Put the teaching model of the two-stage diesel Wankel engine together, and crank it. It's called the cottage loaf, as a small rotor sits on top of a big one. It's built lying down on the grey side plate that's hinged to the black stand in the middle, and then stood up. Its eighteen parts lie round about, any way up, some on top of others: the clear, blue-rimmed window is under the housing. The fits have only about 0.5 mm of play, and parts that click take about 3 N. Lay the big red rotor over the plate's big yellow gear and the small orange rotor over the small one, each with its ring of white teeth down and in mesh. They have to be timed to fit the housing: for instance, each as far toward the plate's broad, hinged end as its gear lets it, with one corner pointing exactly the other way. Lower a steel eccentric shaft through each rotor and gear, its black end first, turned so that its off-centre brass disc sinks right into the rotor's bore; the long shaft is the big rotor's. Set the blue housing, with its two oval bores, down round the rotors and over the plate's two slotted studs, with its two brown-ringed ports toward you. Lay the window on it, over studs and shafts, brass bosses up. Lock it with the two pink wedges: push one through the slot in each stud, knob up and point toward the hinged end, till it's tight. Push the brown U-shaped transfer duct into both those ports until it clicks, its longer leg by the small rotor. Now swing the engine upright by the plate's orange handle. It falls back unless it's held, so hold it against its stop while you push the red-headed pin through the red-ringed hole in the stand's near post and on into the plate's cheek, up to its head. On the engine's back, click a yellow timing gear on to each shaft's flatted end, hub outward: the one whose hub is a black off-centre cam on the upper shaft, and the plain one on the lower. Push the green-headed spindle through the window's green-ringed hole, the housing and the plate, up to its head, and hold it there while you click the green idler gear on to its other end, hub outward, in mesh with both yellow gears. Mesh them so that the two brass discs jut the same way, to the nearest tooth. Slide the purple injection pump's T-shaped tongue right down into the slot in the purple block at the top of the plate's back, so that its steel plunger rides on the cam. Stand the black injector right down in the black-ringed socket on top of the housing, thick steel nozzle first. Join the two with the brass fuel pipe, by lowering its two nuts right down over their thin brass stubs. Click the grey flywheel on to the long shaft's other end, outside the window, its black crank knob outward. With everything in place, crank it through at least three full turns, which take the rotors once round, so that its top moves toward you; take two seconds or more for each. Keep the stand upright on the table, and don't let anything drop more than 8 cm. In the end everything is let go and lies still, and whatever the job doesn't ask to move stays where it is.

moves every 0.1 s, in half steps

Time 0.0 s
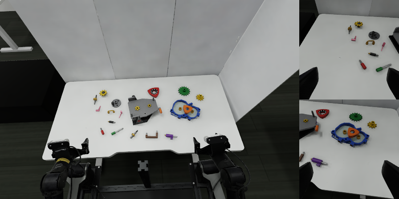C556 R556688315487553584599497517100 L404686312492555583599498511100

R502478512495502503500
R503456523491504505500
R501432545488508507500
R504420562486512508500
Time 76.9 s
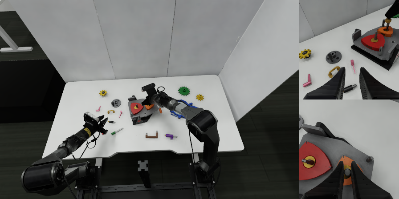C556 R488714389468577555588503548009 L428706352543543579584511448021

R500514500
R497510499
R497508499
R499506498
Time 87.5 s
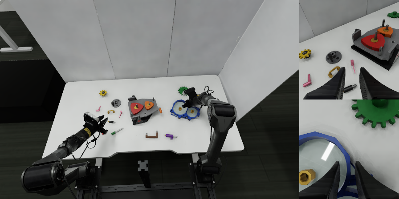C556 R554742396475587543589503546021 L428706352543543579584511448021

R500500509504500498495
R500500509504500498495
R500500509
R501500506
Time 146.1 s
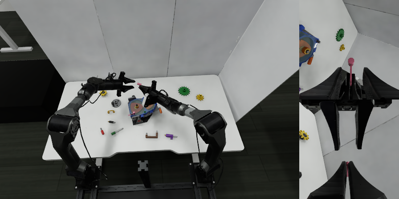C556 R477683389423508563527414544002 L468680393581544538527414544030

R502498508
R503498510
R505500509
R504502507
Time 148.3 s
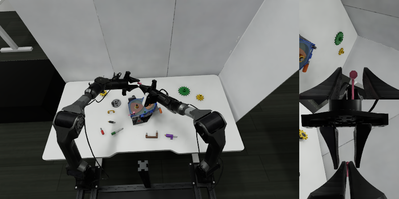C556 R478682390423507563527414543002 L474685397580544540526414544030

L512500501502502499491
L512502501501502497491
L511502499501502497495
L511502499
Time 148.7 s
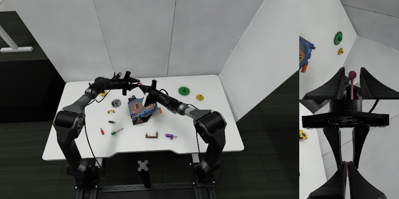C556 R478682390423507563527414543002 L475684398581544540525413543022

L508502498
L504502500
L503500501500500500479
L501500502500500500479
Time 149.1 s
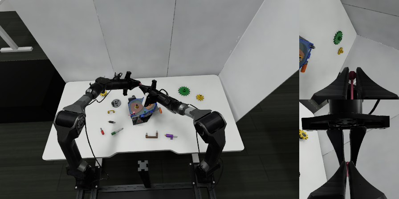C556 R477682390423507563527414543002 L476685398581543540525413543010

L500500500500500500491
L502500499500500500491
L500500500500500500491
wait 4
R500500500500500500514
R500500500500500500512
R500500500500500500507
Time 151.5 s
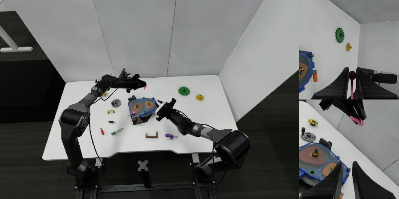C556 R502695368445529578568461562013 L485686396582548531550413503010

R551572430447528524500 L561542492551556536491
R542564434454522520500 L562552496551556536491
R536556440459520517500 L561556499553556535491
R524536460474512512500 L559564500553556535491
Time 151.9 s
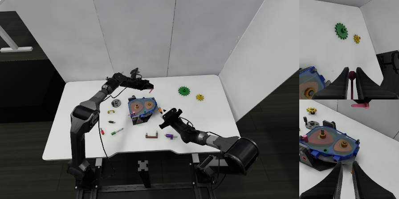C556 R509704359451541577579483559013 L495692397581555522559426467010

R510520476488504504500 L558568503552556533491
R502510487 L552572504552556533491
R500506491 L548576506552554533491
R500504491 L541580508553554535491
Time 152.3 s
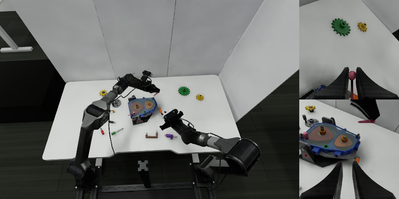C556 R510706357453544577582489557013 L506706398575564515552456427010

R500504491 L535580511553554535491
R501502493 L525572512548548531491
R500502496 L516564512543542529491
L507554512538536525491
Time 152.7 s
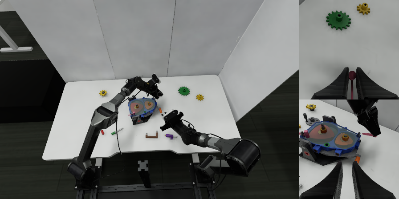C556 R510706356453544576581489557013 L511718400568572513534485407010

L503546514535532522491
L499530507522522515491
L498514501510512510491
L496504497503506505491
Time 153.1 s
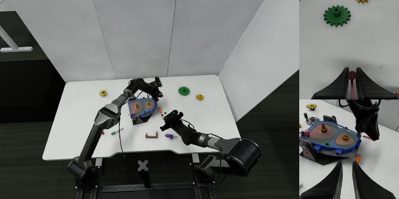C556 R510706356452544576581489558013 L511723402565575515524498403010

L498498496
L498500496
L497500495
L498502496
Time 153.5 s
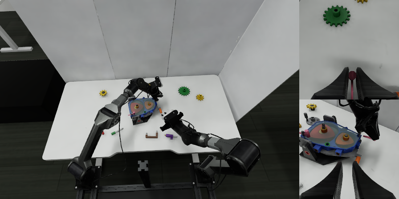C556 R510706356452544576581488558013 L511723402564575514524498403010

hold
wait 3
L500500500
L497502499
L495502498
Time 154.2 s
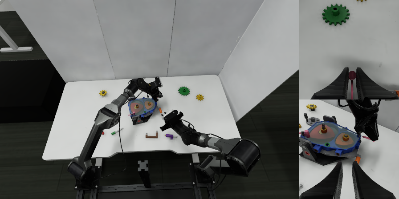C556 R510706356452544576581488558013 L511724401564576513523498403010

L493502499
L494496501
L496492505
L497492506
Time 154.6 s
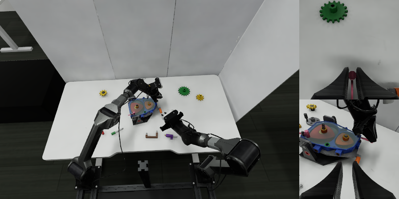C556 R510706356452544576581488558013 L510725400563577513522498402010

L497492506
L497492506
L497492506
L497492506
L497494506
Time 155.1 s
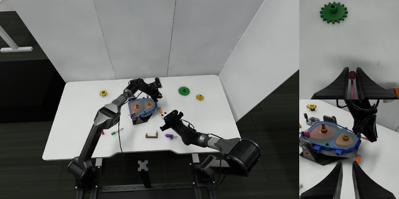C556 R510706356452544576581488558013 L510724400563576513522498402010

L498496505
hold
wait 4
L504500503
L507498505
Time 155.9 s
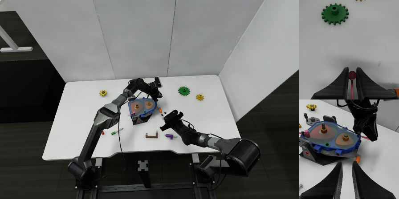C556 R510706356452544576581488558013 L510723401564575514523499403010

L501498502
L491506496
L490510494
L494506497
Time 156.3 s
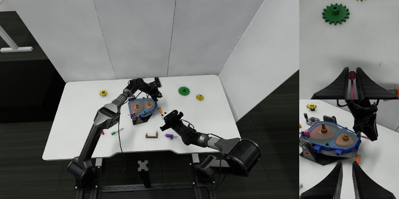C556 R510706356452544576581488558013 L510724401564576514523498403010

hold
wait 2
L496500497
L494500497
L491500496
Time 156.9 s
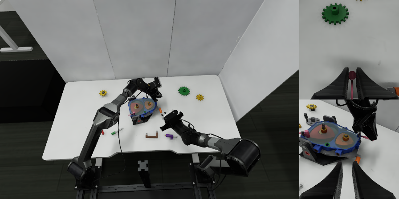C556 R510706356452544576581488558013 L509723401564576513523498403010

L489502497
L487504498
L486504499
L486504499
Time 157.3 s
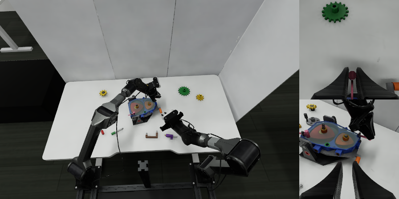C556 R510706356452544576581488558013 L508723400564576513523498403010

L486504499
L485504497
L486504499
L486504499
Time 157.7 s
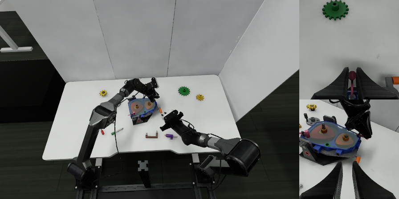C556 R510706356452544576581488558013 L505723399564576513522498403010

L486506499
L486506499
L486506499
L483506498
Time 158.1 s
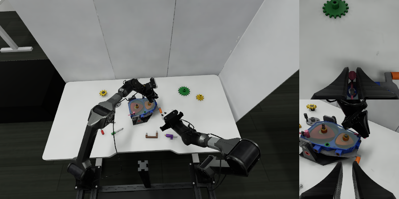C556 R510706356452544576581488558013 L503723399564575513522498403010

L486506499
L490506499
L491506500
L491506500
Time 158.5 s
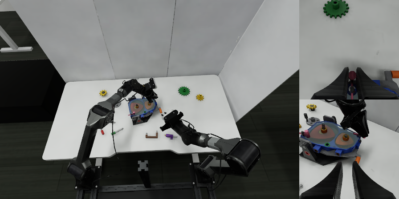C556 R510706356452544576581488558013 L502723399565575514523499403010

L491506500
L491506500
L491506500
L493506499
L493506499
L500500500500500500491
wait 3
L510500501
L522498504
L531496506
L536496508
L537496510
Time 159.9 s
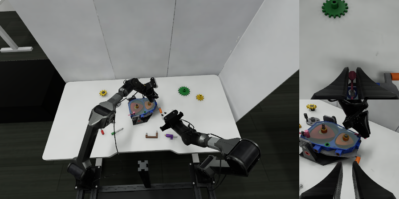C556 R510706356452544576581488558013 L504723399564576512522496403010

L532496508
L529496507505500497491
L530494509
L533494510506500499491
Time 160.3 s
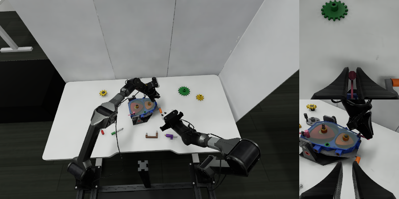C556 R510706356452544576581488558013 L507723400564576511522496403010

L534494509506500499491
L527494508506500499491
L522494506506500499491
L518494504506500499491
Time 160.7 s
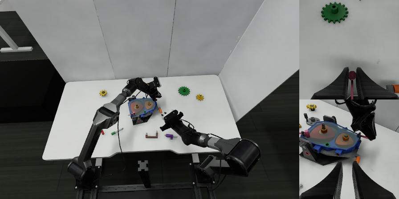C556 R510706356452544576581488558013 L509723401564576512522496403010

L517494502505500497491
L514494501
L514496501
L513496502
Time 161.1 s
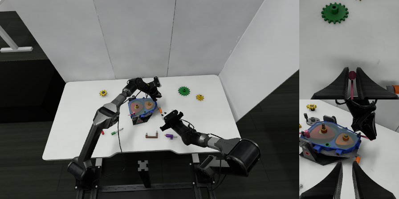C556 R510706356452544576581488558013 L509723401564576512522497403010

L511496503
L509498500
L507500496
L506500494
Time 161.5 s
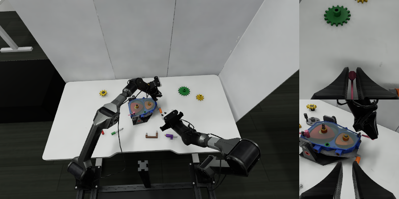C556 R510706356452544576581488558013 L510722402565575514523499403010

L504500495
L503500496
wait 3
L501506497499500503491
L500510496499500507491
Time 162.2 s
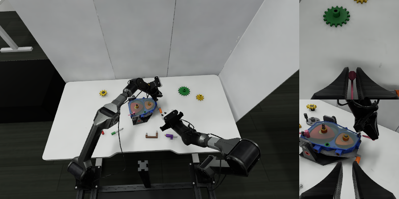C556 R510706356452544576581488558013 L510723401565575514523499403010

L497510495
L493508495
L493504495
L494504497
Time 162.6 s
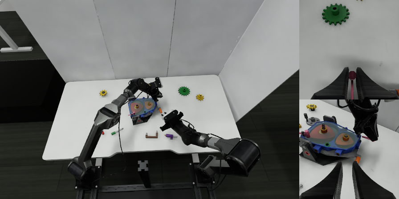C556 R510706356452544576581488558013 L511724401563576515522500403010

L494502497
L494500497
L494500497
L495500498
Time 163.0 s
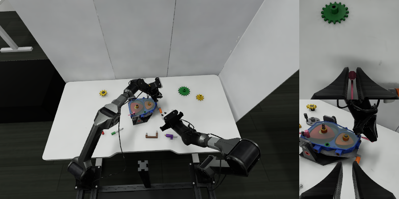C556 R510706356452544576581488558013 L510724401563577514522499403010

L496498500
L496498502
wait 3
L504500503
L508500502
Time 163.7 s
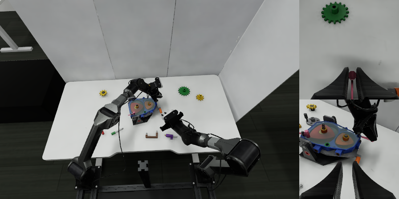C556 R510706356452544576581488558013 L510724401563577514523499403010

L502500504
L496506500
L496508497
L497506499
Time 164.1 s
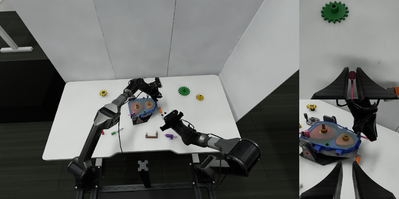C556 R510706356452544576581488558013 L510723400562577513523499403010

hold
L502504504
L502504504
L502504504
L502502504
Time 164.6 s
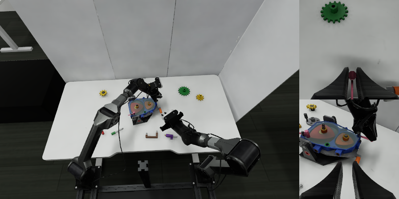C556 R510706356452544576581488558013 L510723400562577513522499403010

L502502504
hold
hold
hold
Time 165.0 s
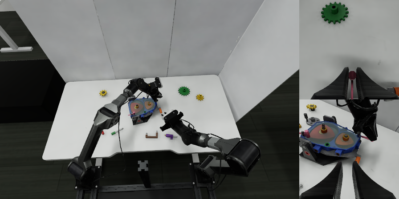C556 R510706356452544576581488558013 L510723400563577514522499403010

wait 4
L504500503
L509500504
L501498502
L491498496
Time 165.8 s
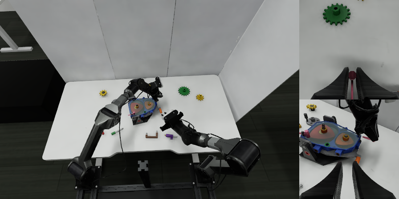C556 R510706356452544576581488558013 L511724402563576515523500403010

L490498494
L493494495
L496488497
L496488497
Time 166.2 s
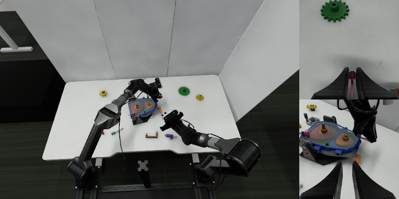C556 R510706356452544576581488558013 L510725401562577514523499403010

L499488498
L499488498
L499490498
L499494498
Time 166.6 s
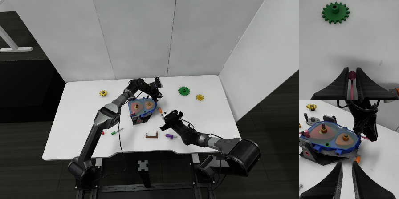C556 R510706356452544576581488558013 L510724401563576514523499403010

hold
L498502496
L498502496
hold
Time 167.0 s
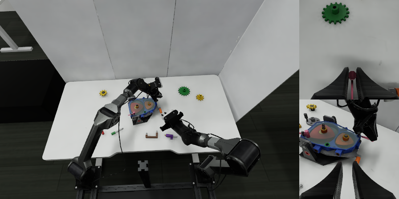C556 R510706356452544576581488558013 L510724401563577514523499403010

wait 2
L497502499
L493500499
L490502499
L488502499
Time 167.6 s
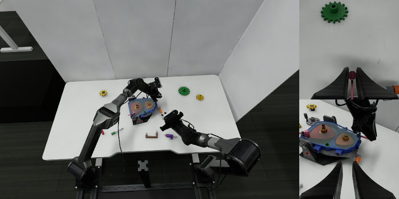C556 R510706356452544576581488558013 L509723400562577513522499402010

L487504500
L485504501
L489504501
L489504501
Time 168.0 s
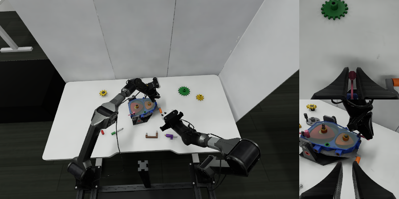C556 R510706356452544576581488558013 L506723400562577513522499402010

L489506501
L489506501
L489506501
L487506500
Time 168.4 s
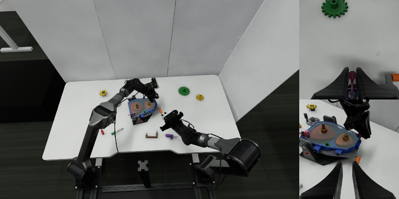C556 R510706356452544576581488558013 L504723399562577513522499402010

L489506501
L489508501
L487508500
L487508500
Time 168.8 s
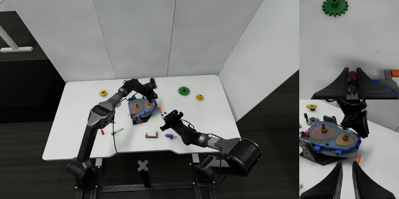C556 R510706356452544576581488558013 L503723399563576514522499402010

L489508501
L492508502
L493508504
L490508503
L492508502
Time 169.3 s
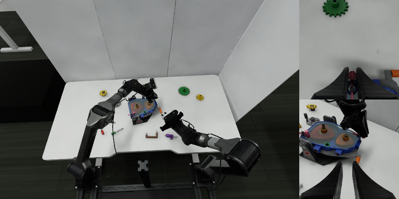C556 R510706356452544576581488558013 L502723399563576514522500402010

L492508502
L493506504
L493506504
L495506503
L495506503
L495504503
L495504503
L495504503
L495504503
L496504502
L496504502
L496504502
L496504502
L496502502
L496502502
hold
L500500500
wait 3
L513500502
L523498506
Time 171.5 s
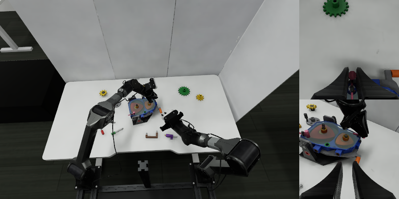C556 R510706356452544576581488558013 L502723399563576514522499403010

L532496508
L538498507
L542496507
L542496507507500496491
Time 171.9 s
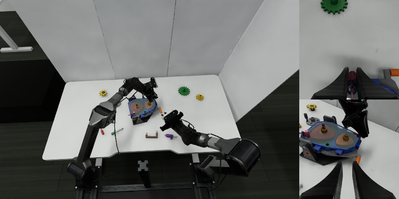C556 R510706356452544576581488558013 L502723399561578510522496403010

L547496507509500495491
L551494506511500494491
L555494509511500494491
L558494507511500494491
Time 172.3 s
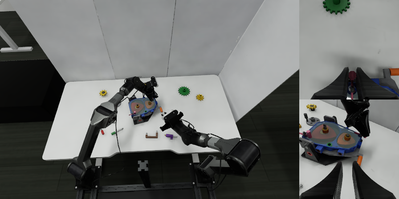C556 R510706356452544576581488558013 L503723401560579511523495403010

L556494504510502493491
L554494498510502493491
L552494495510504493491
L551494493510504493491
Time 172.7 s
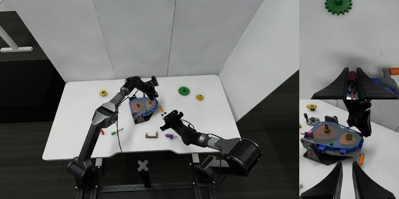C556 R510706356452544576581488558013 L504723402560579511524496403010

L551494493510504493491
L551494493510504493491
L551494493510504493491
L551494493510502493491
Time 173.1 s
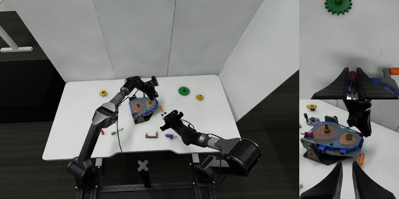C556 R510706356452544576581488558013 L504723402560579511524496403010

L551494493510502493491
L551496493510504493491
L551494493510504493491
L551494493511502492491
L551494493510502493491
L551496493510504493491
L551494493510504493491
L551494493510504493491
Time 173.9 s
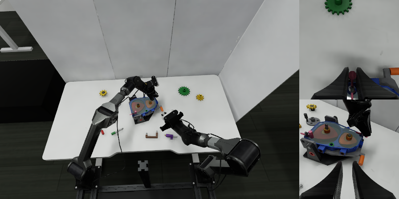C556 R510706356452544576581488558013 L504723402560579511524496403010

L545496494510502493491
L538496495508502493491
L538496495508502493491
L534496495506502494491
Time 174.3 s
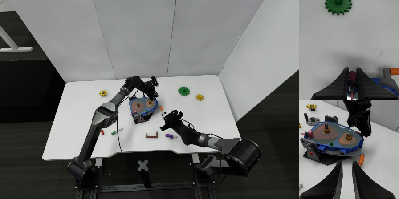C556 R510706356452544576581488558013 L504723402560579511524496403010

L528498496504502495491
L529498496504502495491
L525498496
L520500494504502498491
L520500494
L513500495
L507500496500502500491
L507500496
L503500494
